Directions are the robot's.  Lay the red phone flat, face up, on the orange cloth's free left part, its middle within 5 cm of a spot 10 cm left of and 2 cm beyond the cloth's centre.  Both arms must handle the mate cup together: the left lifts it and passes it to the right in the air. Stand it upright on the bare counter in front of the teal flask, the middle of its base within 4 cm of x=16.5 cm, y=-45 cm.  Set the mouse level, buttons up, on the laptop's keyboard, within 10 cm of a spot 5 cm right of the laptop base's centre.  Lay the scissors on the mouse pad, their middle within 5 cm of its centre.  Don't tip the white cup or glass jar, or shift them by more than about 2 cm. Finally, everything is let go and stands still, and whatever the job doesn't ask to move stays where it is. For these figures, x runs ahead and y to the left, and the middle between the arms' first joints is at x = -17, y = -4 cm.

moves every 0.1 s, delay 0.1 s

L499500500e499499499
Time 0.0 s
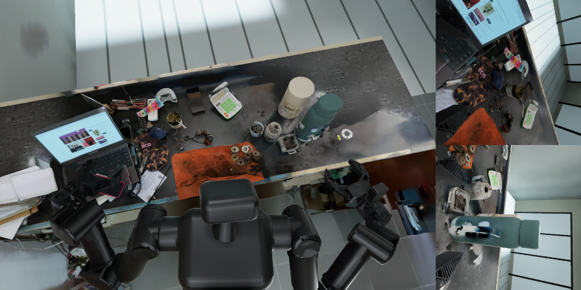C571 R617746317465528589593501536103e587749197 L397747315532560574592498461104e410754214

L497502500499501502500e498497498
L492504499498503505500e495493496
L490506499497505506500e492490494
L487508499496506508500e490486492
L485510499496507510500e488483491
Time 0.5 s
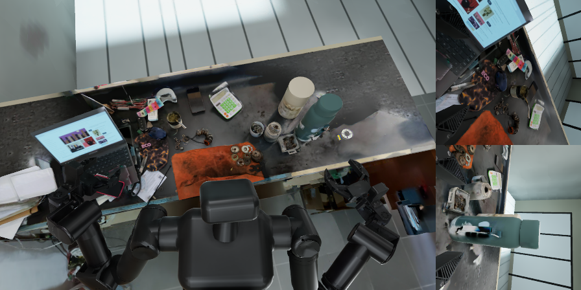C571 R617746317465528589593501536103e587749197 L393749315530566569589507454104e406749212

L483512498495508511500e486480490
L482514497494510512500e484477491
L481515498493512513500e482474492
L480517497492513513500e481472494
L481519496492514513500e481470495
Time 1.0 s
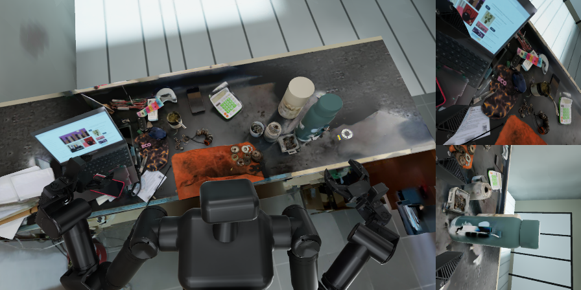C571 R617746317465528589593501536103e587749197 L385754315527577558576520438104e400739209

L483521495492515513500e482469497
L484522494491517512500e482469500
L486523493490518511500e481468503
L488524492490519511500e482469505
L489525490491520510500e484470507
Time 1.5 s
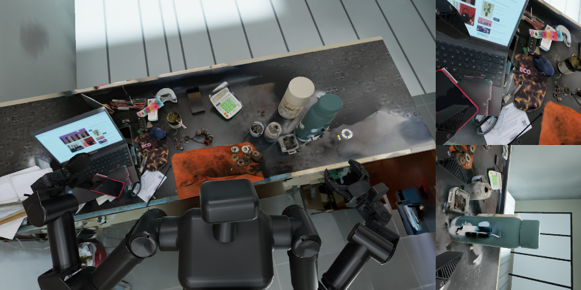C571 R617746317465528589593501536103e587749197 L378764313524589538547523415104e391725209

L491526489491520508500e485472509
L492526487490519507500e486473511
L494525485490519506500e487476513
L495524484491519505500e489478513
L496523483492518504500e490481514
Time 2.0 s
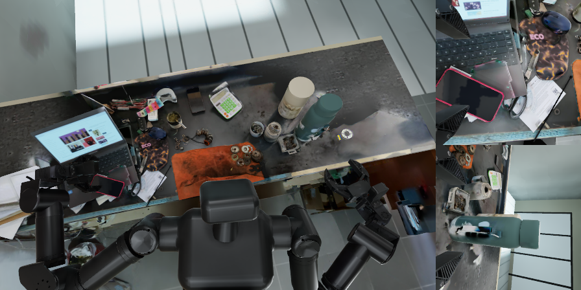C571 R617746317465528589593501536103e587749197 L375776306523596515508513401104e384712215

L497521483492516503500e491483514
L498519483492515502500e492486514
L499517484493513501500e493489514
L499514486494511501500e495491512
L499511488495509500500e496493510
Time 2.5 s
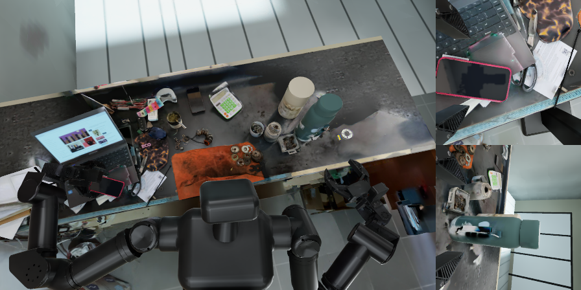C571 R617746317465528589593501536103e587749197 L374783299522598500485503401104e380706220

L499508491496507500500e497495508
L499506494498503500500e498497504
L500503497e500499501
L499501498
hold
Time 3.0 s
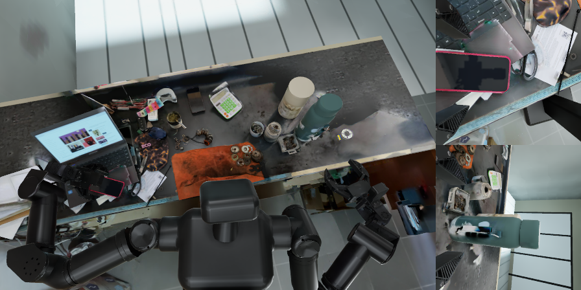C571 R617746317465528589593501536103e587749197 L374785297522597495479500402104e379705223

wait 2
L501507498500501500500
L502512498500502500500
L504515498499502500500
L504514499499502500500
L503512499500502500495
L501510499500501500495
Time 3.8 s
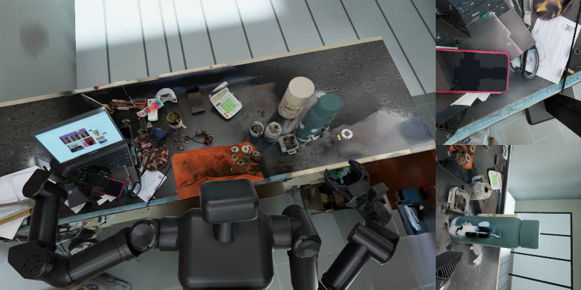C571 R617746317465528589593501536103e587749197 L376791296522598495476500403103e379705224

L500506499499500500460
L500502500499500500460
L500500500500500500460
L500500500500500500460
L500501500500500500460
